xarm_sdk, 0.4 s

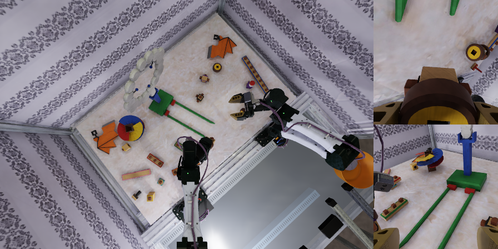R 249 -159 194, 57 80 -16, 79 -59 -17, 60. L 183 27 114, -2 -75 -66, 46 -60 66, 51. Camera 259 98 950, 9 -6 -99, -65 -76 -1
right.set_servo_cartesian([249.0, -158.8, 193.5, -133.6, -76.6, 7.4])
right.set_gripper_position(535)
left.set_servo_cartesian([183.2, 26.8, 114.0, 135.3, 21.2, 18.3])
left.set_gripper_position(453)

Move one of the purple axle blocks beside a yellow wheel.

right.set_servo_cartesian([215.3, -110.3, 187.9, -118.8, -77.3, 14.8])
right.set_gripper_position(530)
left.set_servo_cartesian([204.9, 8.3, 174.7, 108.5, 18.0, 4.0])
left.set_gripper_position(97)
